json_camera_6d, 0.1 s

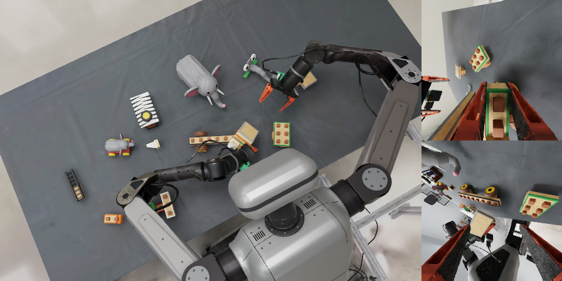R 223 -133 1159, -48 67 57, 87 29 40, 83. L 149 45 1178, 58 -18 79, -51 68 53, 31. Camera 1281, 0 -21 -98
{"right": {"position": [0.223, -0.133, 1.159], "rotation": [-0.100, -0.686, 0.720, 0.870, 0.291, 0.398], "gripper": 0.083}, "left": {"position": [0.149, 0.045, 1.178], "rotation": [0.635, 0.711, -0.302, -0.509, 0.679, 0.529], "gripper": 0.031}}

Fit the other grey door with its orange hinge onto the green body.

{"right": {"position": [0.231, -0.143, 1.161], "rotation": [-0.104, -0.716, 0.691, 0.875, 0.264, 0.405], "gripper": 0.083}, "left": {"position": [0.149, 0.045, 1.178], "rotation": [0.635, 0.711, -0.301, -0.509, 0.678, 0.530], "gripper": 0.019}}
